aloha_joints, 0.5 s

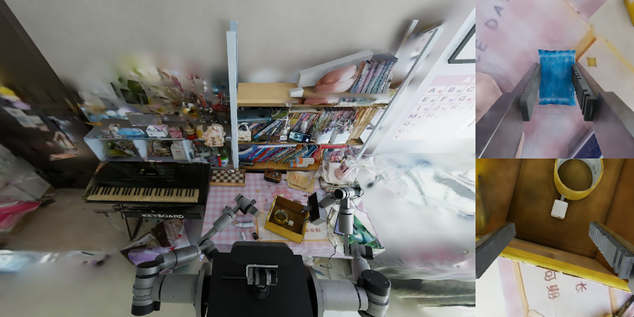R joints 145 -67 -97 -81 52 125 -64, 426 -307 148, 8 35 -93, 99 -12 3, 66. L joints -122 -119 130 -64 0 81 -3, 520 -16 50, 29 -29 -91, -70 -71 1, 25. Camera -112 44 1203, 70 4 -72, 4 -100 -2
[-2.123, -2.072, 2.267, -1.110, -0.007, 1.420, -0.058, 0.28, 2.531, -1.164, -1.690, -1.409, 0.900, 2.187, -1.109, 0.71]

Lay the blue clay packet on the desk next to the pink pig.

[-2.095, -2.065, 2.273, -1.087, 0.007, 1.371, -0.053, 0.16, 2.531, -1.164, -1.690, -1.409, 0.900, 2.187, -1.109, 0.72]
